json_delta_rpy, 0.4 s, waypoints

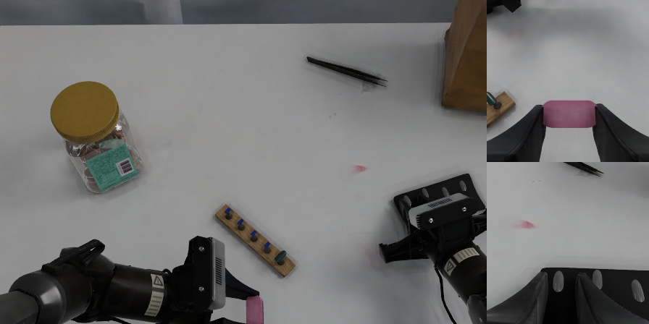R 391 -159 22, 82 32 -46, 36 -93 -1, 20. L 207 70 89, 7 -77 -64, -100 -8 -2, 36. Camera -15 21 881, 48 7 -87, 5 -100 -5

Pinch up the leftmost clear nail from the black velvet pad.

{"right": {"position": {"x": -1.9, "y": -0.4, "z": -7.4}, "rotation": {"roll": -0.2, "pitch": -0.1, "yaw": 0.1}, "grip": 0.19}, "left": {"position": {"x": 0.0, "y": -0.1, "z": 0.0}, "grip": 0.33}}
